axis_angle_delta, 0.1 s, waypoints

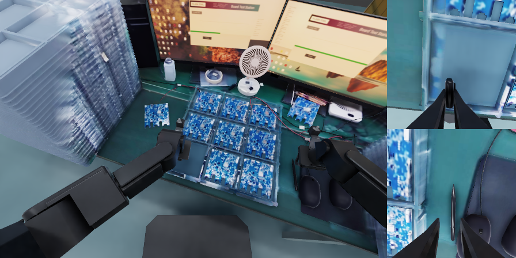R 436 -371 73, 15 -2 -99, -16 -99 0, 28. L 469 85 62, 14 -3 -99, -18 -98 0, 10. Base. Camera 216 25 677, 51 0 -86, 1 -100 0

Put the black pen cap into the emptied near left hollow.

right position: 0.1 -0.7 -0.5; rotation: 0.59 -0.53 0.61 0.5; gripper: 2.9
left position: 0.1 0.0 0.0; rotation: -0.10 -0.99 -0.05 0.4; gripper: 0.0
base: 0.0 0.0 0.0
